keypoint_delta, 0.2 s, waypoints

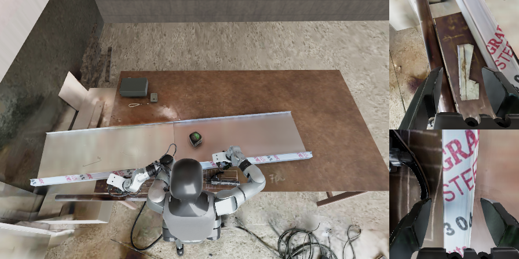R 168 1126 408, -24 97 -3, -11 1 99, 60. L -390 1076 271, -67 72 20, 29 1 96, 47. Camera 1160, 1 87 49, 100 -1 0

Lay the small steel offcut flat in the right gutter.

R500500500501500496500500505 L497513503497498496500498505
